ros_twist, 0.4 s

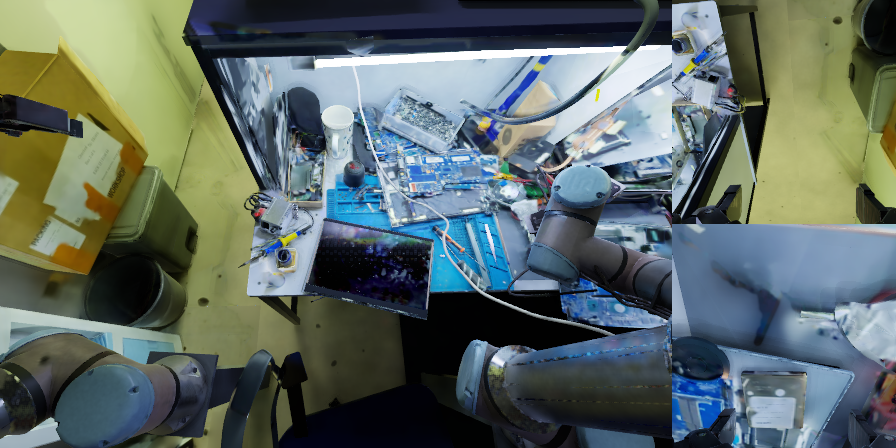R 397 -544 79, 12 -56 -82, 99 14 5, 88. L 366 448 433, 49 -2 -87, 2 100 -1, 88. Camera 81 14 748, 42 4 -90, 5 -100 -2

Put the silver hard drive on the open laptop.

right_twist: {linear: {x: 0.020, y: 0.017, z: 0.037}, angular: {x: 0.00, y: 0.00, z: 0.00}}
right_gripper: {position: 0.088}
left_twist: {linear: {x: 0.000, y: 0.000, z: 0.000}, angular: {x: 0.00, y: 0.00, z: 0.00}}
left_gripper: {position: 0.088}
